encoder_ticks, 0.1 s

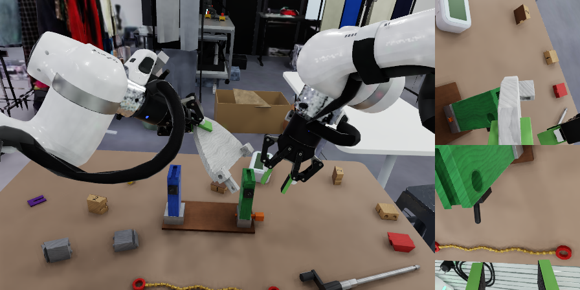R joints 22 -9 -1 -125 25 116 24, 439 -139 192, -12 35 -93, -22 -92 -32, 44. L joints -38 -12 5 -131 -75 155 34, 504 25 287, 36 -77 -53, -26 -62 74, 15. Camera -115 16 593, 87 -3 -49, -1 -100 6
2301,1948,2041,625,2333,3366,2319,44,1611,1907,2100,557,1195,3807,2434,15

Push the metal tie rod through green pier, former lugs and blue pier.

2296,1959,2061,638,2268,3360,2459,44,1611,1907,2100,557,1195,3807,2434,0
